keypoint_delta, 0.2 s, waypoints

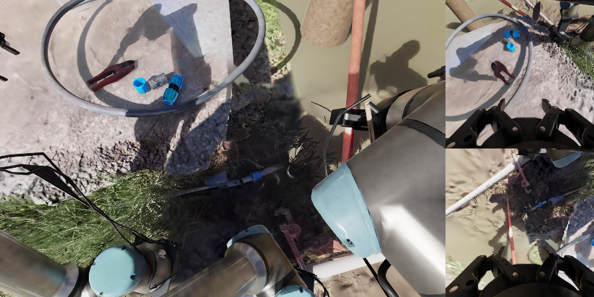R 231 420 231, 12 87 48, -97 1 23, 88. L -696 470 519, 34 94 8, -17 14 -97, 88. Camera 1033, -10 90 41, 99 11 0

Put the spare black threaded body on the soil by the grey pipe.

L498501500500501500501501500
